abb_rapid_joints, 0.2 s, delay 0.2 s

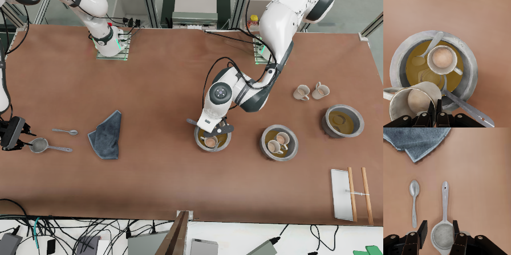R joints -26 33 12 -85 0 115 -100, 668 -713 190, -1 12 -99, 99 -12 -3, 42. L joints -29 37 -7 -81 2 112 -52, 564 110 174, -6 2 -100, 25 -97 -3, 7. Camera 881 24 1037, -32 -1 -95, -3 100 0
T_ROB_R: MoveAbsJ [-26.3,33.1,11.5,-85.0,-0.2,115.0,-100.0], vmax, fine, tool0;
T_ROB_R: g_MoveTo 41.7;
T_ROB_L: MoveAbsJ [-29.3,36.6,-6.8,-81.1,1.7,112.5,-51.9], vmax, fine, tool0;
T_ROB_L: g_MoveTo 7.4;

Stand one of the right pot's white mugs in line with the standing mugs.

T_ROB_R: g_MoveTo 42.0;
T_ROB_L: MoveAbsJ [-29.8,16.3,-10.3,-112.7,4.6,126.5,-36.4], vmax, fine, tool0;
T_ROB_L: g_MoveTo 0.0;
